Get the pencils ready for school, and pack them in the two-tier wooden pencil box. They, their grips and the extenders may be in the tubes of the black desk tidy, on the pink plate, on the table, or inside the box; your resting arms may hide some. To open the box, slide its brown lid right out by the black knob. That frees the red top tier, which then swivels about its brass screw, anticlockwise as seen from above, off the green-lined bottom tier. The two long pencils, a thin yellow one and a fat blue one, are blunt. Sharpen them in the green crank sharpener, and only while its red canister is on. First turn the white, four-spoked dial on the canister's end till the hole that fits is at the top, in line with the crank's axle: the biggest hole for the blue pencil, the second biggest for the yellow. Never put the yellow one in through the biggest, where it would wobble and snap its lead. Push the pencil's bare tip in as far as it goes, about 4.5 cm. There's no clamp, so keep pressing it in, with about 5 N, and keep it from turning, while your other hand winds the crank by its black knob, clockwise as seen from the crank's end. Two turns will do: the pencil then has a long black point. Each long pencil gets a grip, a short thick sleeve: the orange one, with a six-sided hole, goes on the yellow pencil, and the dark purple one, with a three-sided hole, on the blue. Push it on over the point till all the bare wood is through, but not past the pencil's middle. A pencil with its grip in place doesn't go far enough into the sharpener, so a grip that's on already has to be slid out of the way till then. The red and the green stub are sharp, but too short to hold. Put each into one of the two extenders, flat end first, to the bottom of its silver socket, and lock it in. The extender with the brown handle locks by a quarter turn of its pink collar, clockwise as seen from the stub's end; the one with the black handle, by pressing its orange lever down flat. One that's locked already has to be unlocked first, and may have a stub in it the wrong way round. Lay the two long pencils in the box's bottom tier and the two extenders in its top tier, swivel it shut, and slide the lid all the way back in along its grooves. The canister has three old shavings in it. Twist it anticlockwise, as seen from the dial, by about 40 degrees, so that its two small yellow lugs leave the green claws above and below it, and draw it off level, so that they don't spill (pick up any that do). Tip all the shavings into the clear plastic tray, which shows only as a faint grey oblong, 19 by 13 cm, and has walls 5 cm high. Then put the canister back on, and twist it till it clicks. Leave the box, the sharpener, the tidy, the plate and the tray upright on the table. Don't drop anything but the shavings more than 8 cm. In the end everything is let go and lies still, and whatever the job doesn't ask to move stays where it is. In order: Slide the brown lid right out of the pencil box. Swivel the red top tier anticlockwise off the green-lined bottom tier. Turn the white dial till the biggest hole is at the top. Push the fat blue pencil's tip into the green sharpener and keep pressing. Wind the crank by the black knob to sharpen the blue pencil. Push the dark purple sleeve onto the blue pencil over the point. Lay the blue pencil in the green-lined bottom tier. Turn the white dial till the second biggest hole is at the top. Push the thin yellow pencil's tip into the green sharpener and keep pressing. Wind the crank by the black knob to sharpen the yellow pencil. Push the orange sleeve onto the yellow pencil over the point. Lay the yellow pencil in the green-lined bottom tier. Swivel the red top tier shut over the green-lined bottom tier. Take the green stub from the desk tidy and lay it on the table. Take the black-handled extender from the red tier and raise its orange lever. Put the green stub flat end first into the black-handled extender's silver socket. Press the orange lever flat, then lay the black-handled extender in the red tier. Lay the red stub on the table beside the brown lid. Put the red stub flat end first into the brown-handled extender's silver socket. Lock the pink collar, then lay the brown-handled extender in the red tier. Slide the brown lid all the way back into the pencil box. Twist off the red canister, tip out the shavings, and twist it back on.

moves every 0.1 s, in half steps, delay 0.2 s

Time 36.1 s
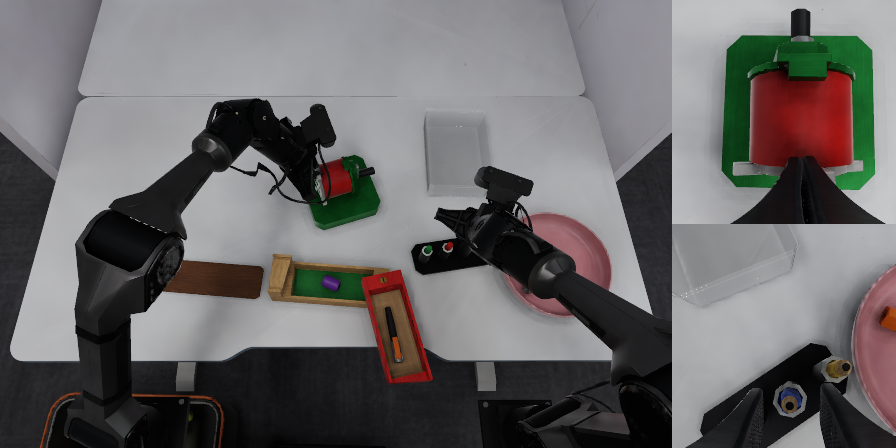C565 R561686334519587545592500461030 L491691364540590514530502405000

L505504472
L505506474
L505506474
L505504478
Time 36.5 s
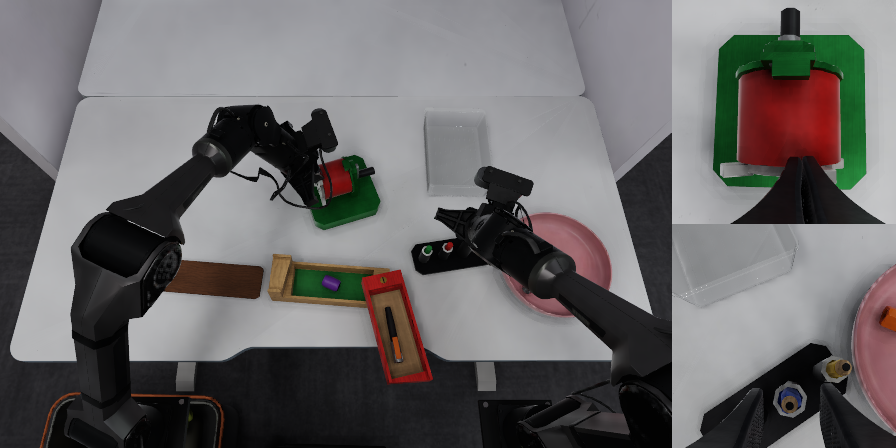C565 R561686334519587545592500461030 L491691362540590515530503405000

L503504482
L501504484
L501502488
L501502488
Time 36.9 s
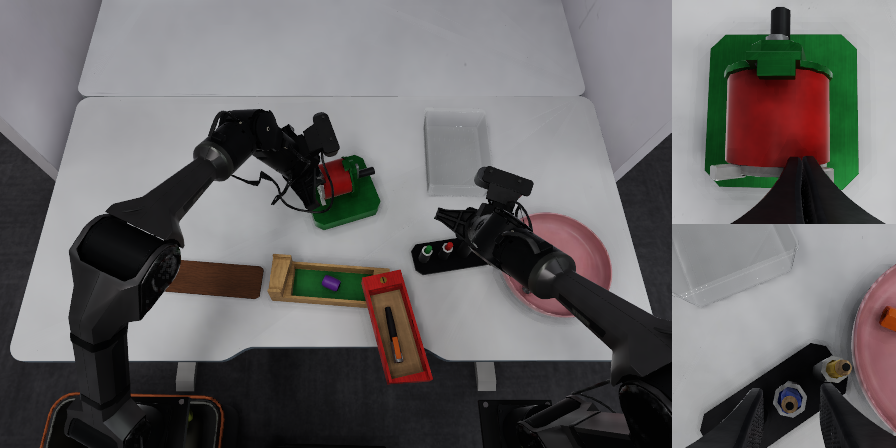C565 R561686334519587545592500461030 L492691360540590515530503405000

L499502488
L500502490
L500500494
hold
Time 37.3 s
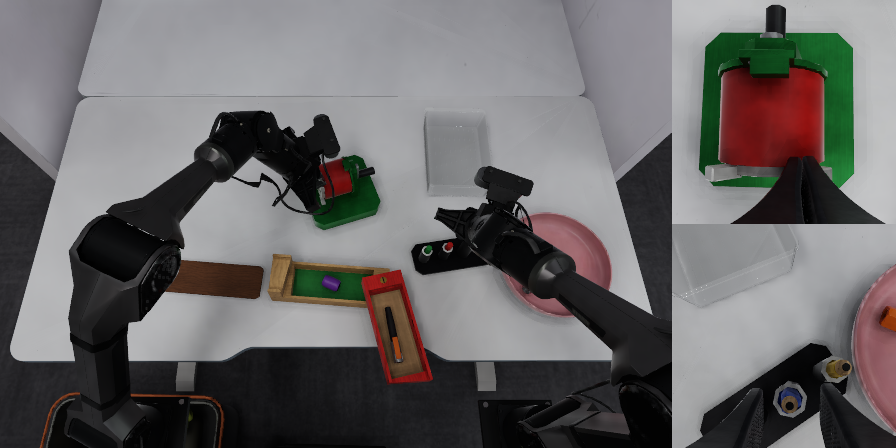C565 R561686334519587545592500461030 L492692359540591514530501405000

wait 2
L496490502
L494482506
L489472523
L484464539
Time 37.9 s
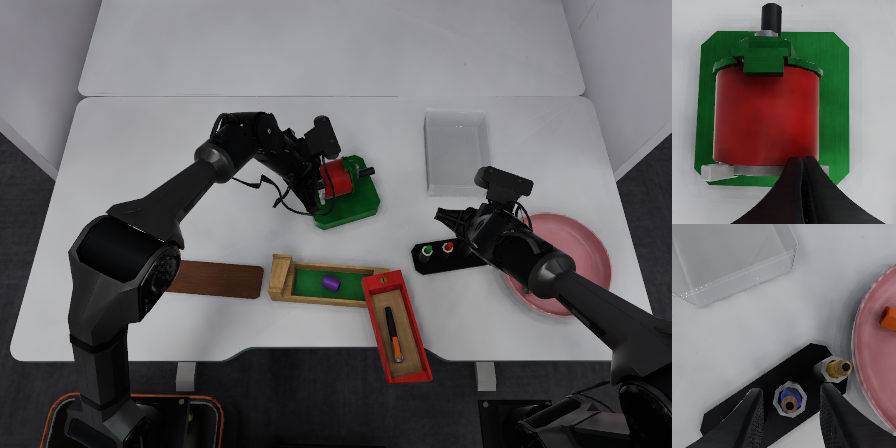C565 R561686334519587545592500461030 L492691358540591513530501405000

L480484543
L478512539
L479528531
L483528527
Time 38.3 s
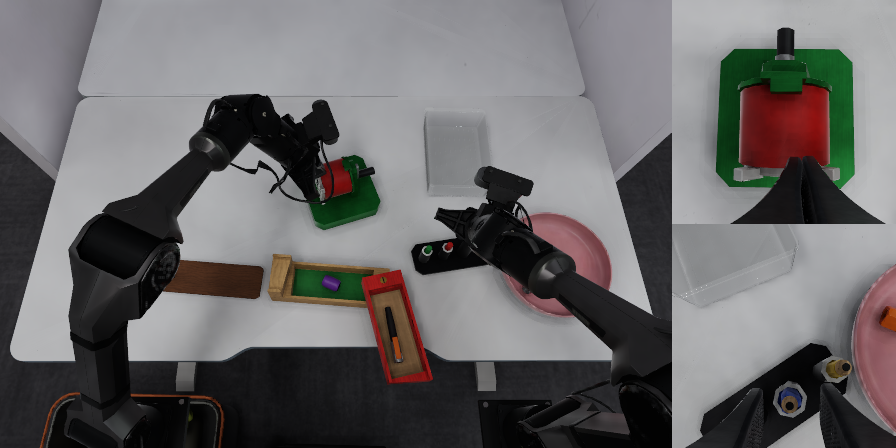C565 R561686334519587545592500461030 L492686363542590514530501405000

L485522525
L485518525
L485516525
L485514523
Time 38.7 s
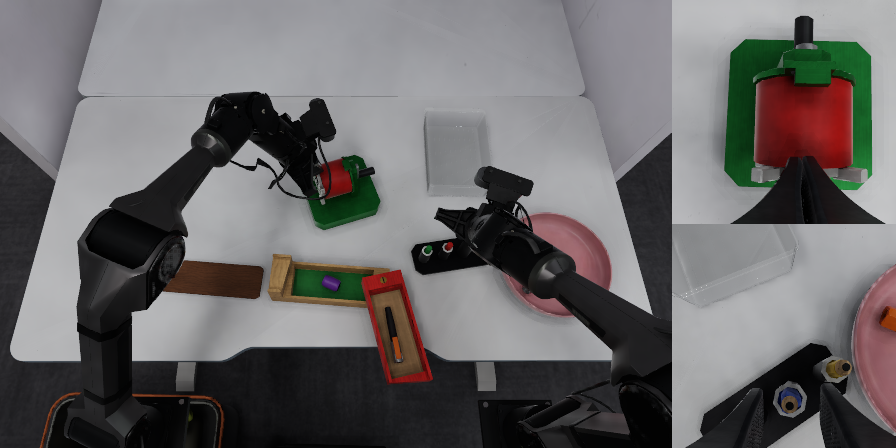C565 R561686334519587545592500461030 L491689366541590513531500405000

L485512523
L487510519
L489508515
L490508510
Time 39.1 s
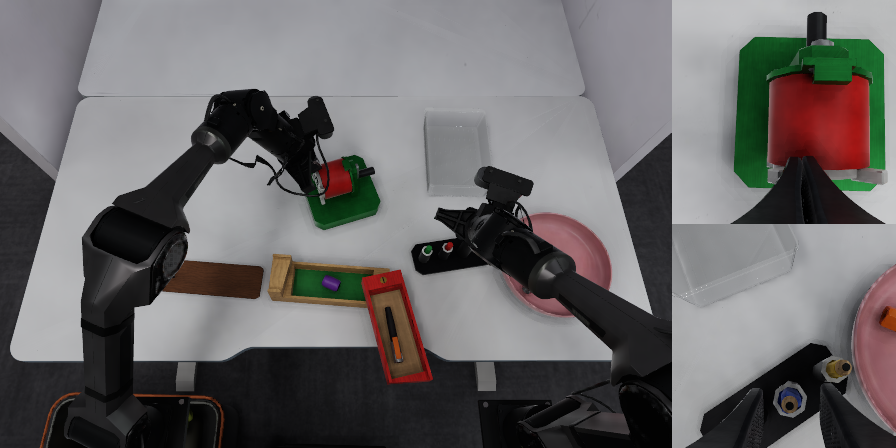C565 R561686334519587545592500461030 L490690368541590513531500405000

L490508510
L490508510
L490508510
L492506508
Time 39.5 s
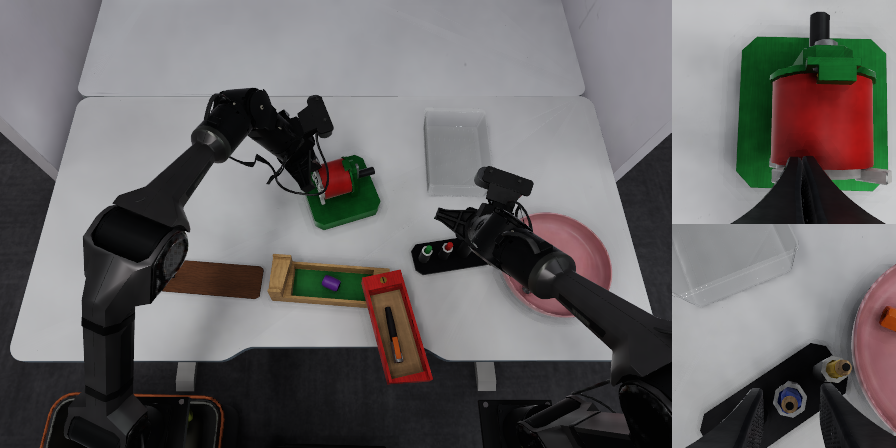C565 R561686334519587545592500461030 L490690368541590513531500405000

L492504504
L494504502
L496502502
hold
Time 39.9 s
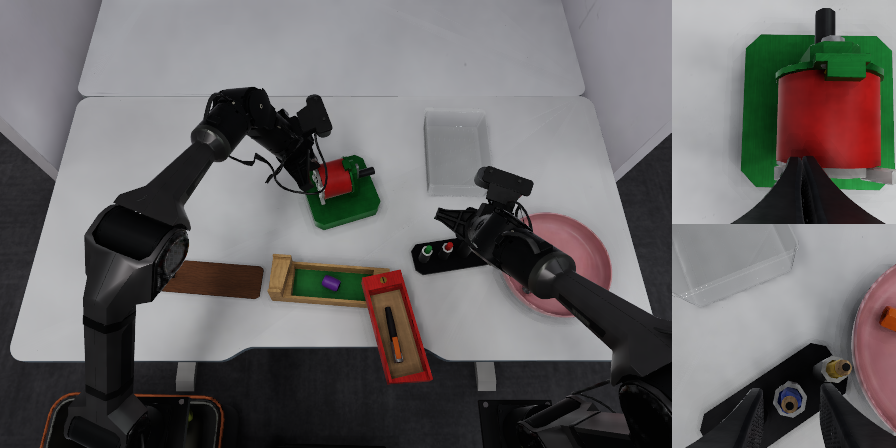C565 R561686334519587545592500461030 L489691369540590513530500405000

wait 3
R500506500
R498512502502498500500
R498524502502496500500
R498528502502494500500
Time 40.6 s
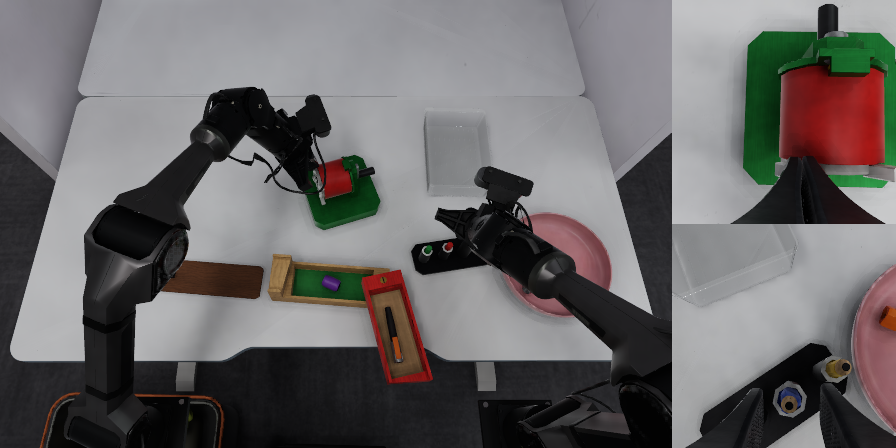C565 R561687334519587545592500461030 L489691369540591513530501405000

R498528502
R500522502
R500520502
R502518502
